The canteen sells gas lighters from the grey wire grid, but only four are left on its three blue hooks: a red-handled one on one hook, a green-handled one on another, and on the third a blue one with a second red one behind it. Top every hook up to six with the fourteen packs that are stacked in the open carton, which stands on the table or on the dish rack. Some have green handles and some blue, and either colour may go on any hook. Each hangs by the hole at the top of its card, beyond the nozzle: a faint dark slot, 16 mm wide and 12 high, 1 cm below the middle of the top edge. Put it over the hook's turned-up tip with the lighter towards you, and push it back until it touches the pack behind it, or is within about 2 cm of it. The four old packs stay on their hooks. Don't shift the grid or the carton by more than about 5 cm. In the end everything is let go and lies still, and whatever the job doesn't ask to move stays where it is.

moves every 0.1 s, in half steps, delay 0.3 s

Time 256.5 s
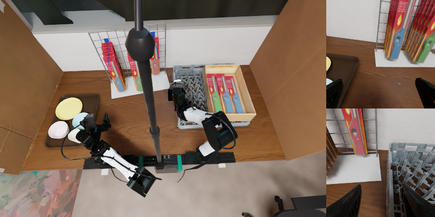C560 R522697404489532594599498512049 L411695352490514599599488512091

R566490501477500495500
R568482503477498495500
R566482503475498494500
R560484503475496494500
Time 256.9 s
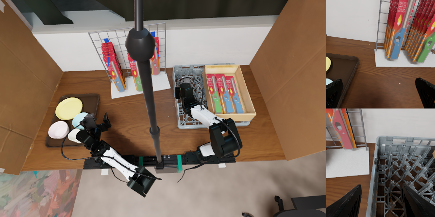C560 R534694404493542590600497509049 L411695352490514599599488512091

R561492505473496494500
R565504506466496494500
R551514508471496495500
R552518510469496496500
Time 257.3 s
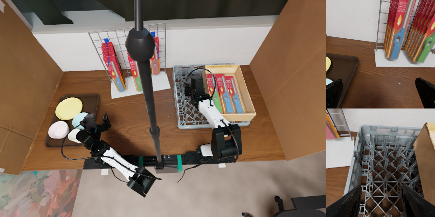C560 R548691403498557582600494506049 L411695352490514599599488512091

R559518506465496497500
R568512509467498496500
R571514510468498498500
R573522510465498497500
